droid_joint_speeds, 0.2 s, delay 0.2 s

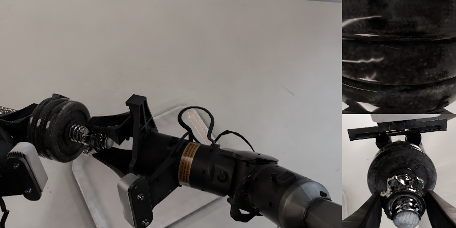R joints 31 108 -56 -52 -47 -36, 300 107 172, 26 94 -24, 43 11 89, 45. L joints -5 85 -14 23 -51 63, 339 221 140, 89 -31 -32, -38 -14 -91, 23. Camera 92 -18 647, 48 5 -88, 11 -99 0

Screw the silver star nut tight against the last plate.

[0.01, 0.01, 0.00, -0.01, -0.02, 2.08, 0.66, -0.02, -0.02, 0.00, -0.02, 0.04, 0.02, 1.00]
